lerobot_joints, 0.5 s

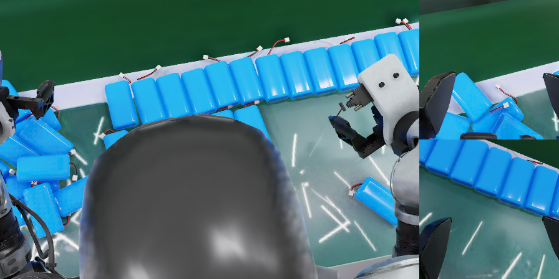R joints -12 -17 -21 -32 -32 59 71, 264 -239 65, 67 21 -71, 38 -92 9, 82. L joints -33 24 17 -18 9 73 -43, 356 208 90, 77 -23 -60, -27 -96 3, 82. Camera 10 10 751, 32 -5 -94, -16 -99 0
{"right_j1.pos": -11.8, "right_j2.pos": -17.1, "right_j3.pos": -21.0, "right_j4.pos": -31.8, "right_j5.pos": -32.0, "right_j6.pos": 59.3, "right_j7.pos": 70.8, "right_grip.pos": 100, "left_j1.pos": -33.4, "left_j2.pos": 24.1, "left_j3.pos": 16.8, "left_j4.pos": -17.9, "left_j5.pos": 8.7, "left_j6.pos": 73.4, "left_j7.pos": -42.5, "left_grip.pos": 100}

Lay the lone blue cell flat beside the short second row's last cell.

{"right_j1.pos": 12.7, "right_j2.pos": -36.4, "right_j3.pos": -23.3, "right_j4.pos": -29.4, "right_j5.pos": -4.4, "right_j6.pos": 37.4, "right_j7.pos": 60.0, "right_grip.pos": 100, "left_j1.pos": -33.4, "left_j2.pos": 24.1, "left_j3.pos": 16.8, "left_j4.pos": -17.9, "left_j5.pos": 8.7, "left_j6.pos": 73.4, "left_j7.pos": -42.5, "left_grip.pos": 100}
